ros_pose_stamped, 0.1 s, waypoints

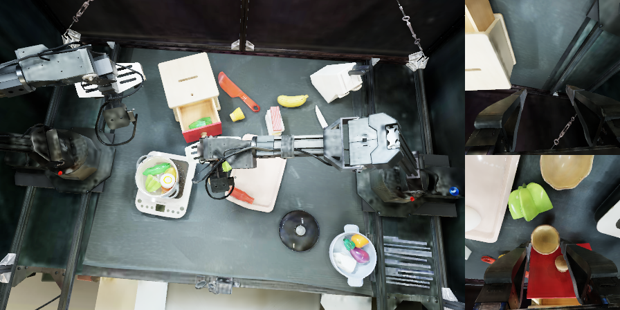R 61 58 47, 28 3 -96, -24 97 -4, 40. L 166 300 193, 30 9 -95, -35 94 -2, 59. Camera -185 -8 854, 27 2 -96, 7 -100 0
right_pose: {position: {x: 0.0611, y: 0.0582, z: 0.0470}, orientation: {x: -0.125, y: 0.982, z: -0.003, w: 0.140}}
right_gripper: {position: 0.0397}
left_pose: {position: {x: 0.1664, y: 0.2999, z: 0.1932}, orientation: {x: -0.178, y: 0.971, z: 0.020, w: 0.156}}
left_gripper: {position: 0.0595}

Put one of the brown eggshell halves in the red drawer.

right_pose: {position: {x: 0.0594, y: 0.0682, z: 0.1192}, orientation: {x: -0.127, y: 0.983, z: 0.008, w: 0.135}}
right_gripper: {position: 0.0264}
left_pose: {position: {x: 0.1663, y: 0.2994, z: 0.1931}, orientation: {x: -0.177, y: 0.972, z: 0.021, w: 0.155}}
left_gripper: {position: 0.0606}
